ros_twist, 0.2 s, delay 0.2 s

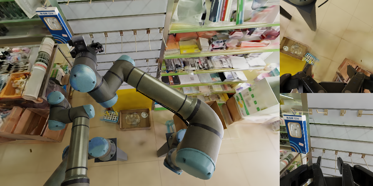R 399 215 1802, 93 15 -35, 17 -98 2, 42. L 222 479 1320, -1 15 -99, -40 91 14, 87. Camera -123 9 2245, 47 -3 -88, -9 -100 -2

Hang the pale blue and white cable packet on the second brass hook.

right_twist: {linear: {x: -0.124, y: -0.206, z: -0.253}, angular: {x: -0.13, y: 0.20, z: -0.14}}
right_gripper: {position: 0.042}
left_twist: {linear: {x: 0.000, y: 0.000, z: 0.000}, angular: {x: 0.00, y: 0.00, z: 0.00}}
left_gripper: {position: 0.087}
